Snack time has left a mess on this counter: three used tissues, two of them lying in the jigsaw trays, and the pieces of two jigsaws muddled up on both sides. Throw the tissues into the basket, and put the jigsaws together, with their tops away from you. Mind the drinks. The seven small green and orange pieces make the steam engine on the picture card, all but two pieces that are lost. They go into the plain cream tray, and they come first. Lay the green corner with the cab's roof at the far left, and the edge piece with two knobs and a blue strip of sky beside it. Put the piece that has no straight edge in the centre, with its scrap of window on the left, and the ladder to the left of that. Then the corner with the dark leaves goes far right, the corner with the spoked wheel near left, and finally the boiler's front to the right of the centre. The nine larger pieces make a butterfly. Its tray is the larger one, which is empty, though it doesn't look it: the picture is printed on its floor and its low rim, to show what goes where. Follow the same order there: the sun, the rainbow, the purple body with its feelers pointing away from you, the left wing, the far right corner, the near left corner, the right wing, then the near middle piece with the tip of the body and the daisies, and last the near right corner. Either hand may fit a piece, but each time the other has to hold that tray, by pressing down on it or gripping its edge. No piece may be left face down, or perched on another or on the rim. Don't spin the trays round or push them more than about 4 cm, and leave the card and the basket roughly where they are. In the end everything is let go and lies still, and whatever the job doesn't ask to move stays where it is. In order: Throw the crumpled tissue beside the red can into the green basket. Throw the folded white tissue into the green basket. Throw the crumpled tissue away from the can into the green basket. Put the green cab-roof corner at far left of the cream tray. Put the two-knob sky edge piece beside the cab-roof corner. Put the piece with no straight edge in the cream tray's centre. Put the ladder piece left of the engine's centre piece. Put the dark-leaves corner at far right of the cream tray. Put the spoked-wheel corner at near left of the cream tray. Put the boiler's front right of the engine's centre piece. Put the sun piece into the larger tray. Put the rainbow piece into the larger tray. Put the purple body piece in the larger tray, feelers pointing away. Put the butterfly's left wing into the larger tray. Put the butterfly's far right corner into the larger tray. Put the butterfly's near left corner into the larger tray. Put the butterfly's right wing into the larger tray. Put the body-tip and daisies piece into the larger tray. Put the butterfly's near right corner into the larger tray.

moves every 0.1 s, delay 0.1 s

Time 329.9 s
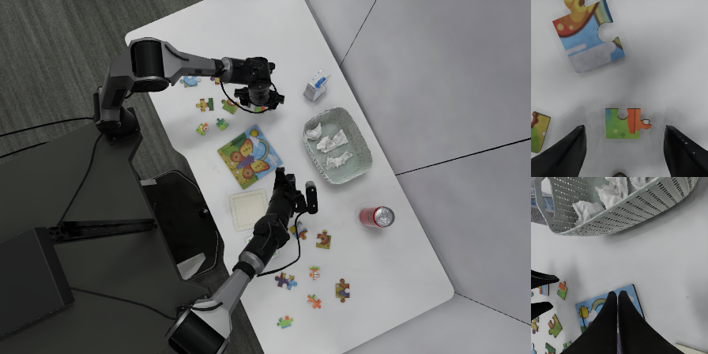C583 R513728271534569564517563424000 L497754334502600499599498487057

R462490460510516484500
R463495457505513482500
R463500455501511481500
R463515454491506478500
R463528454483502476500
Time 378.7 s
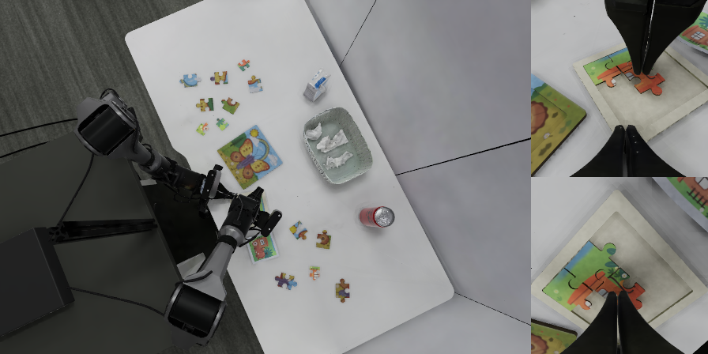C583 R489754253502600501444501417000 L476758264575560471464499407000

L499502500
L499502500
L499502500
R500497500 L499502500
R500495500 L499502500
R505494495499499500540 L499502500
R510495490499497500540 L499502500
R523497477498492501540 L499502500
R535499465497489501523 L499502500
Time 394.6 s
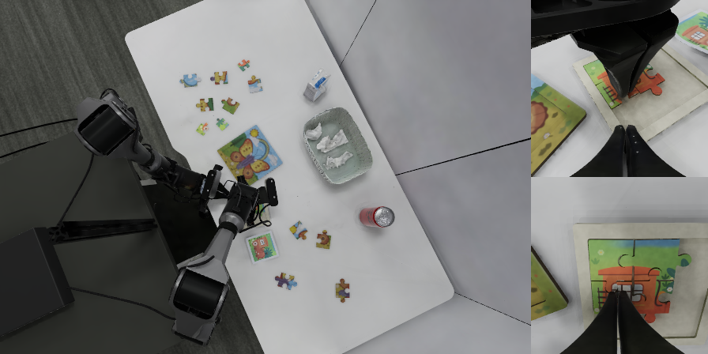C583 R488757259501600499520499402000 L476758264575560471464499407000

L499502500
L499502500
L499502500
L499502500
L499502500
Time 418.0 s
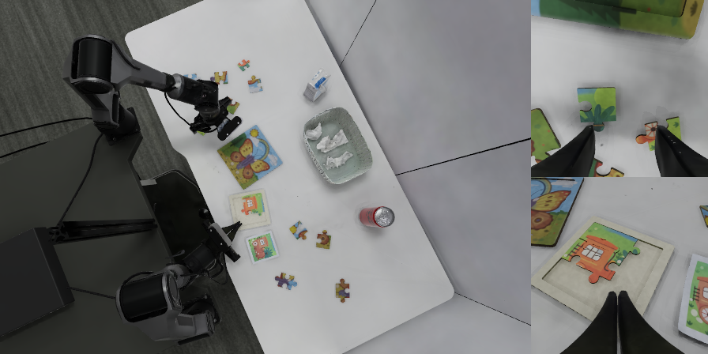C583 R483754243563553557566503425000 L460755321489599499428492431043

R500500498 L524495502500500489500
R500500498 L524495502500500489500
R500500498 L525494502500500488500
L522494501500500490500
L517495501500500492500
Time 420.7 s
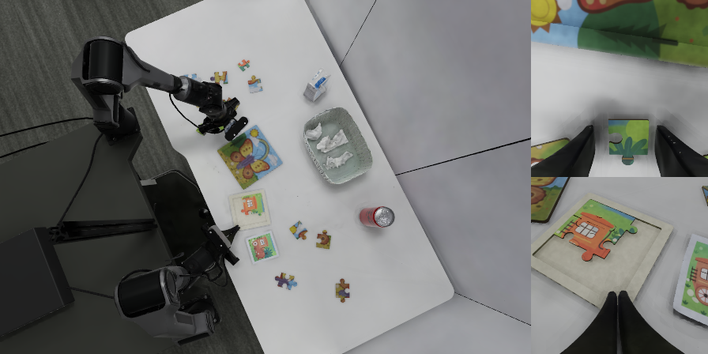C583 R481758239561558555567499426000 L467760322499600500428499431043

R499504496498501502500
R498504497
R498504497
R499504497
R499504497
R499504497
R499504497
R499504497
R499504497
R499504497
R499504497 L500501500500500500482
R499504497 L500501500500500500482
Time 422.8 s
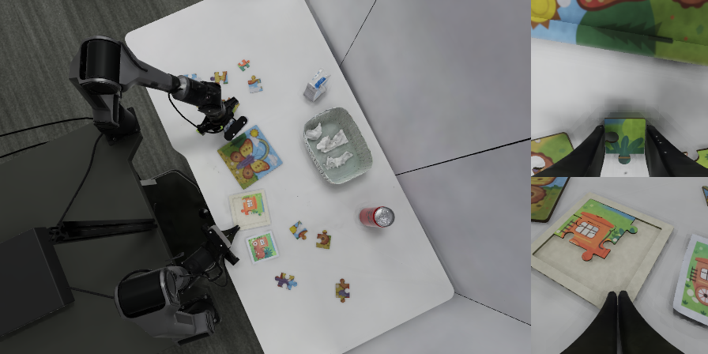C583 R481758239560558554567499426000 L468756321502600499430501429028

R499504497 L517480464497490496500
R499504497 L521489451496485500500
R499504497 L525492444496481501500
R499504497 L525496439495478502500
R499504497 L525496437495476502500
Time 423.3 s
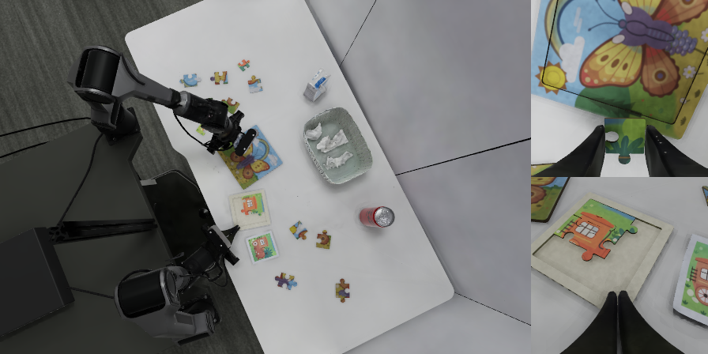C583 R481758239560558554567499426000 L477752302505600498445501417028

R499504497 L525496437495475501500
R499504497 L525495437495474501500
R499504497 L524495438494473500500
R499504497 L524495438493472500500
R499504497 L524495437492471500500
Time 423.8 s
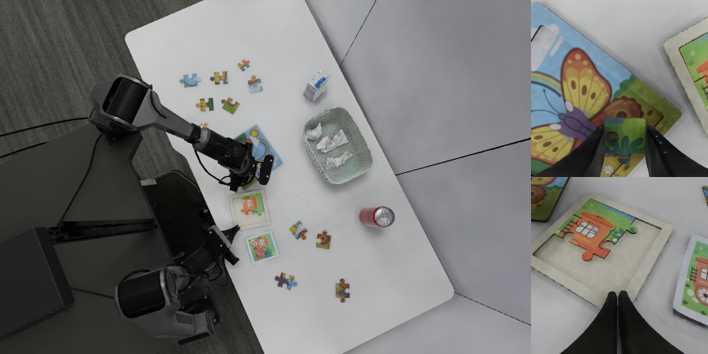C583 R481758239560558554567499426000 L488754277506600494478495403028

R499504497 L524495437492470500500
R499504497 L522494442492472500500
R499504497 L519494447492475500500
R499504497 L513493460493481500500
R499504497 L508492472494487500500
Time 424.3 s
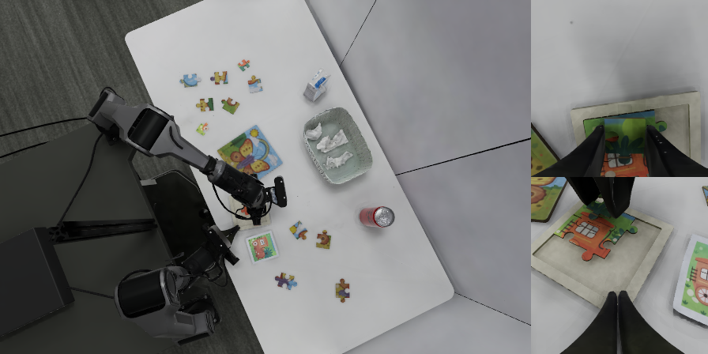C583 R481758239560558554567499426000 L497756255510599488514487402028

R499504497 L504495481499493501500
R499504497 L502497485503496502500
R499504497 L500496490503499501500
R499504497 L498494494
R499504497 L499492497
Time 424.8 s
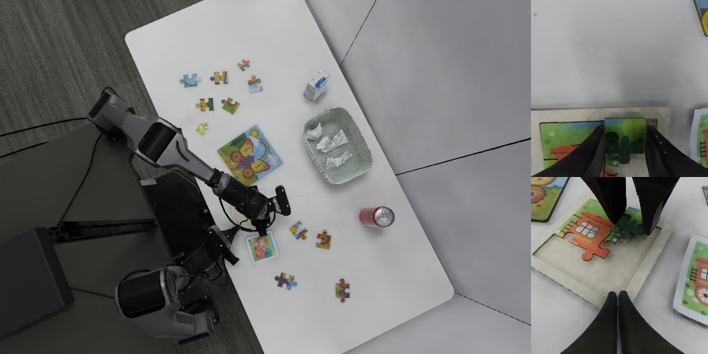C583 R481758239560558554567499426000 L498758251508599490522489403028

R499504497 L501491497
R499504497 L501491497
R499504497 L501491497
R499504497 L501492497
R499504497 L500493497
R499504497 L500494499
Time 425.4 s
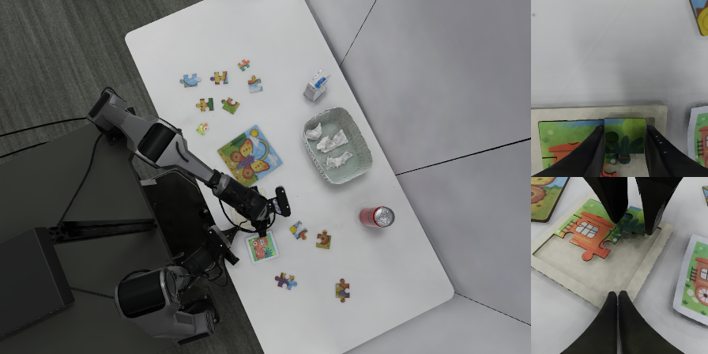C583 R481758239560558554567499426000 L498757250509599490521489403028

R499504497 L500495499
R499504497 L501495500
R499504497 L501497500
R499504497 L501498500
R499504497
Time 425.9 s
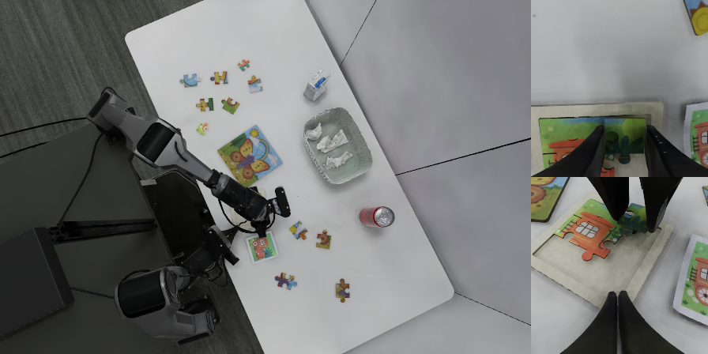C583 R481758239560558554567499426000 L498756250509599490521488403028

R499504497
R499504497
R499504497 L499503497501500501500
R499504497 L499506495503500501500
R499504497 L498508494503500502500
R499504497 L496513494504500503500
R499504497 L495513497503500503500
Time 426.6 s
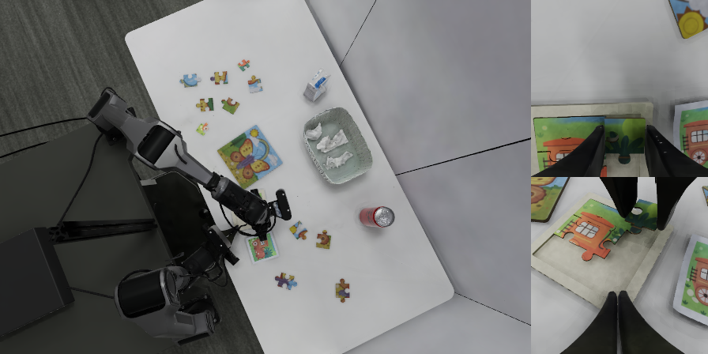C583 R481758239560558554567499426000 L499755248510599491521490403028

R499504497 L496511500502500502500
R499504497 L497509501
R499504497 L498508501
R499504497 L498508502
R499504497 L498509502
R499504497 L498508501
R499504497 L498506501
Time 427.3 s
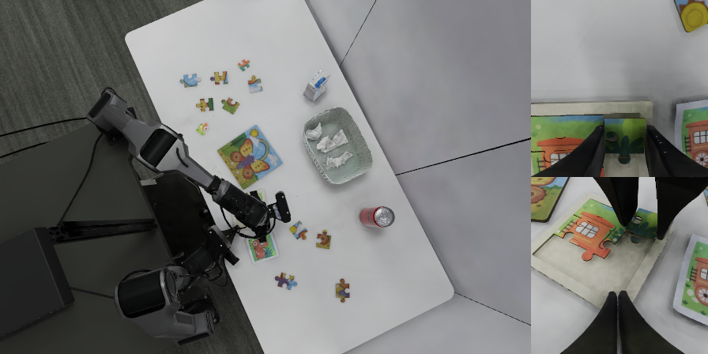C583 R481758239560558554567499426000 L498757248508599493521491403028

R499504497 L498504501
R499504497 L499502501
R499504497
R499504497
R499504497
R499504497 L500500500500500500508
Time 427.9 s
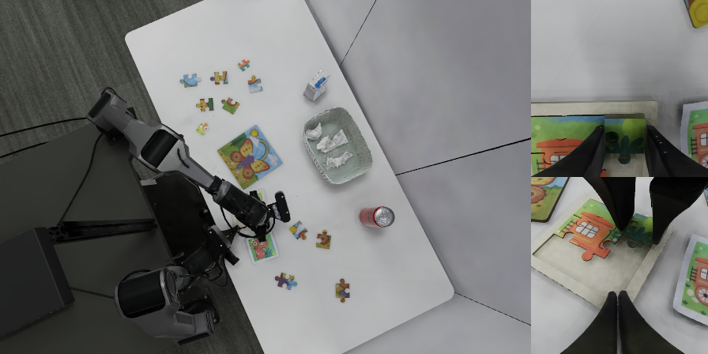C583 R481758239560558554567499426000 L498758248508599493521492403029

R499504497 L500500500500500500508
R499504497 L500500500500500500505
R499504497
R499504497
R499504497
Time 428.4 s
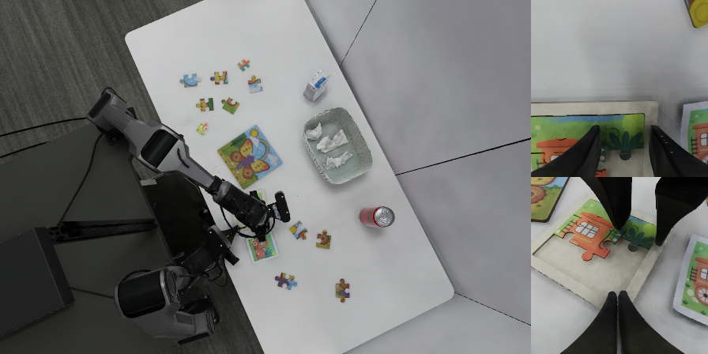C583 R481758239560558554567499426000 L498758248508599493521492403035

R499504497
R499504497
R499504497
R499504497
R499504497
R499504497
R499504497
R499504497
R499504497
R499504497
R499504497
R499504497
R499504497
R499504497 L500494500
R499504497 L500489500
R499504497 L496484505500497500522
R499504497 L494480510500494500522
R499504497 L484482526500485502511
R499504497 L475486541501478504500
R499504497 L467491555501470505500
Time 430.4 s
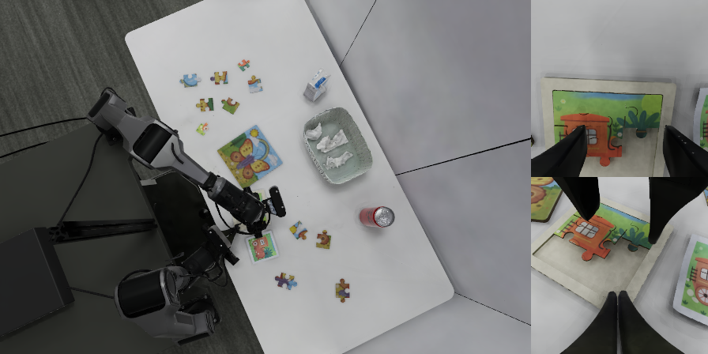C583 R481758239560558554567499426000 L488754257501600498537498407056

R499504497 L465493563500465504500
R499504497 L463493566500461502500
R499504497 L462493566500459501500
R499504497 L461493565499457500500
R499504497 L461494565499456498500
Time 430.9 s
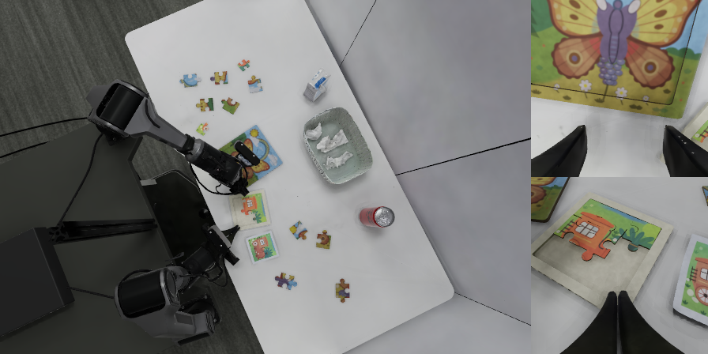C583 R481758239560558554567499426000 L471752283495600501577504436056

R499504497 L461495566498453497500
R499504497 L461496565498451496500
R499504497 L465496559498452494500
R499504497 L468496553498454493500
R499504497 L479501538499465495500
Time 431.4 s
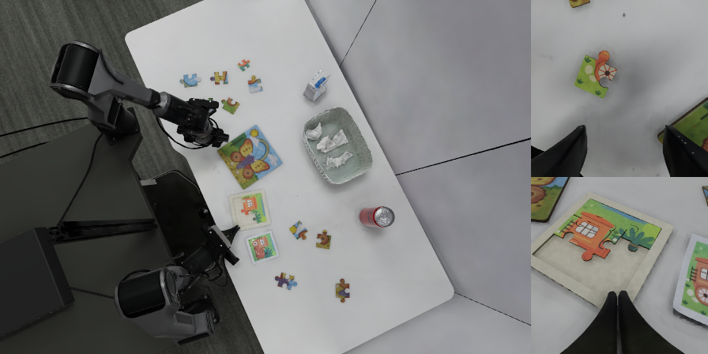C583 R481758239560558554567499426000 L453751310498600500600502498056

R499504497 L487506526499474496500
R499504497 L496508513499486497500
R499504497 L501508505499493497500
R499504497 L504504501499497497500
R499504497 L503502500
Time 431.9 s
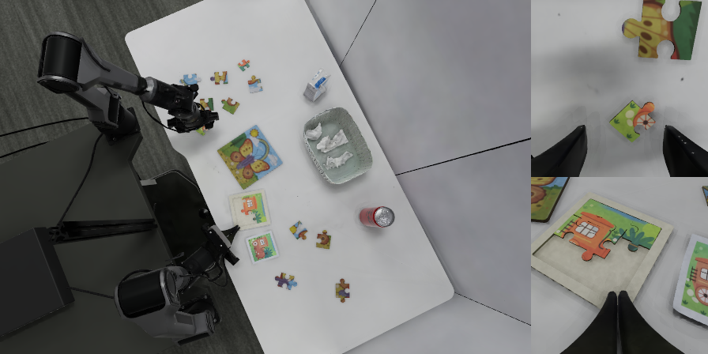C583 R481758239560558554567499426000 L450754316502600500598498518056

R499504497 L502501500
R499504497
R499504497
R499504497
R499504497
R499504497
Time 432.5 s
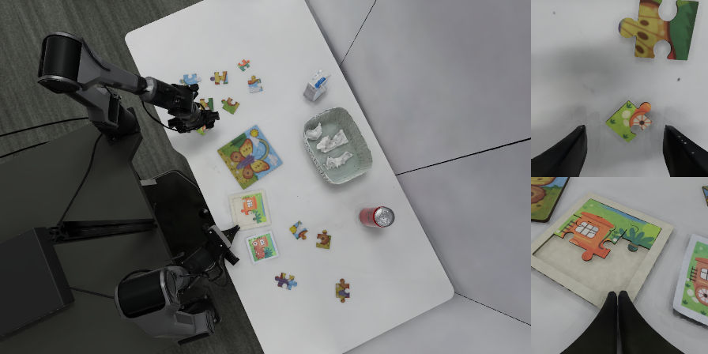C583 R481758239560558554567499426000 L450754316502600499598498519056

R499504497
R499504497
R499504497
R499504497
R499504497
R499504497 L501507500
R499504497 L503513499
R499504497 L503514499
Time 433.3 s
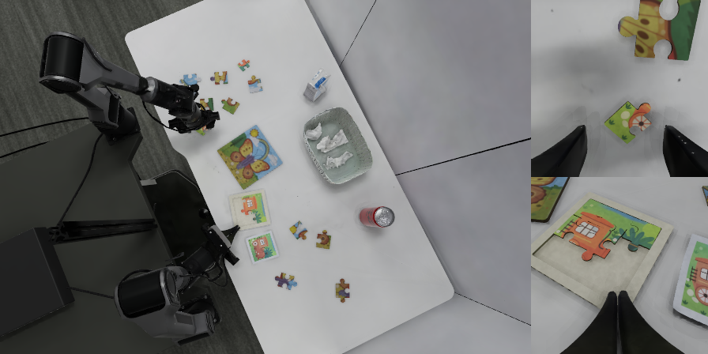C583 R481758239560558554567499426000 L451756316502600499598498520056

R499504497 L503513499
R499504497 L501510499
R499504497 L501508500
R499504497 L500504500
R499504497
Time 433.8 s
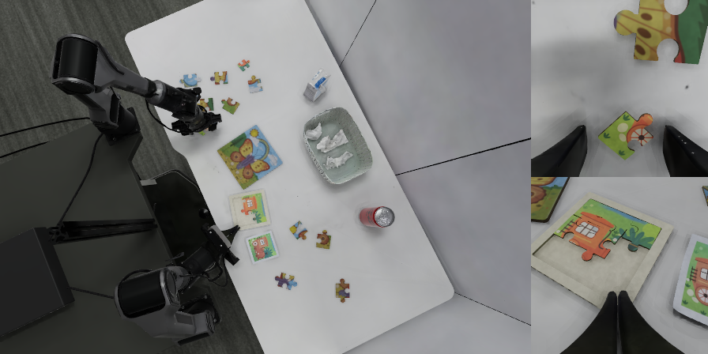C583 R481758239560558554567499426000 L451760316502600499598498520056

R499504497
R499504497
R499504497
R499504497
R499504497
R499504497
R499504497
R499504497
R499504497
R499504497
R499504497
R499504497 L500501499500500500481
R499504497 L500501499500500500481
R499504497 L501501500500500500490
R499504497
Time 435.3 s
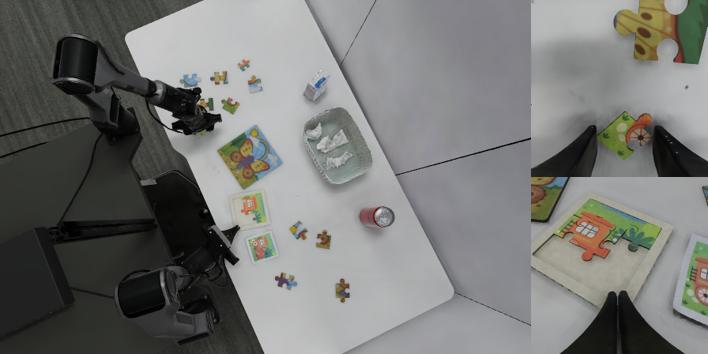C583 R481758239560558554567499426000 L451760316502600499598498521040

R499504497
R499504497
R499504497 L500494500
R499504497 L500487500
R499504497 L503477494500504495500
R499504497 L508467489500507490500
R499504497 L516473474499514492500
R499504497 L520483462500521498500
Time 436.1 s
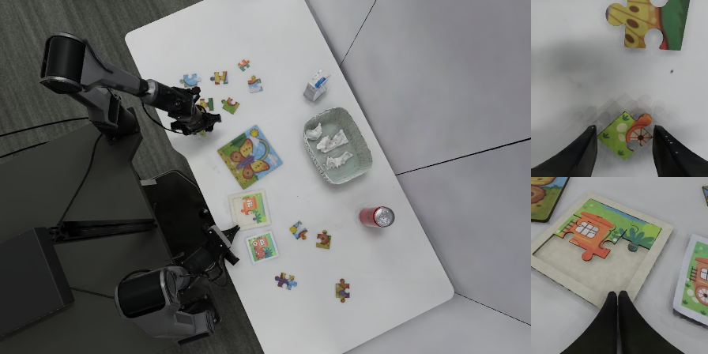C583 R481758239560558554567499426000 L453754313509600498598492515040

R499504497 L527490448500527501500
R499504497 L530495441500530503500
R499504497 L531498437500529503500
R499504497 L530498436500527503500
R499504497 L530497435500525502500
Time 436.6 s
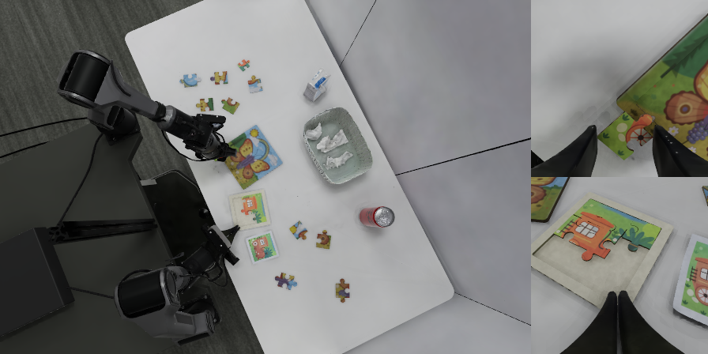C583 R481758239560558554567499426000 L468754286505600495596494474040

R499504497 L530497435499524500500
R499504497 L527497441498522499500
R499504497 L524496446498519499500
R499504497 L517495461499514499500
R499504497 L511494473499510499500
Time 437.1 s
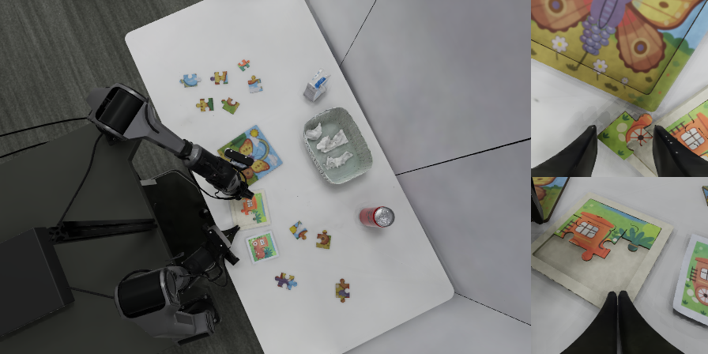C583 R481758239560558554567499426000 L479756266505600492587492451040

R499504497 L504497484502505501500
R499504497 L501500488504503502500
R499504497 L499498492504502502500
R499504497 L500495497503501501500
R499504497 L501492499
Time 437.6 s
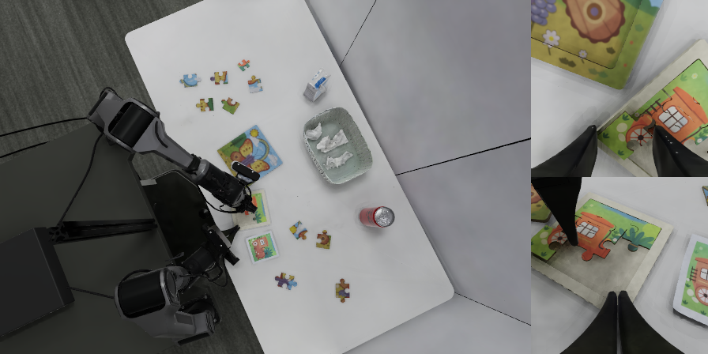C583 R481758239560558554567499426000 L480758261502600494585496447040

R499504497 L501491500
R499504497 L501492500
R499504497 L500492500
R499504497 L501493499
R499504497 L501494499
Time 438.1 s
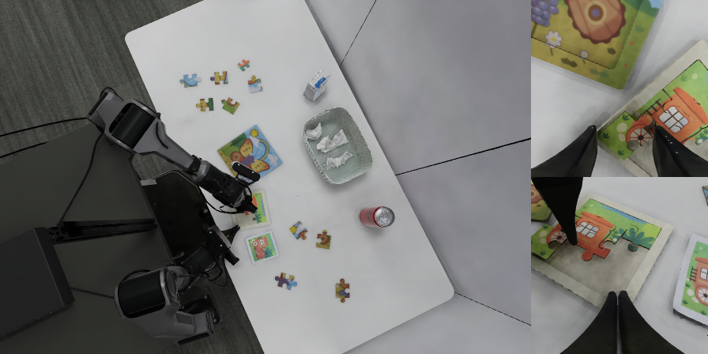C583 R481758239560558554567499426000 L480757261501600496585497447040

R499504497 L501495499
R499504497 L501496499
R499504497 L501496499
R499504497 L500498500
R499504497
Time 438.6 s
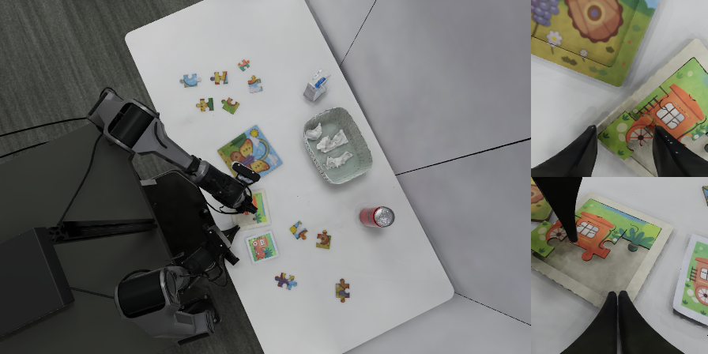C583 R481758239560558554567499426000 L480756261502600495585496447040

R499504497
R499504497
R499504497
R499504497 L500504498501500500500
R499504497 L499507496503500501500
R499504497 L500509495503500501500
R499504497 L499511496503500502500
R499504497 L499510498503500502500
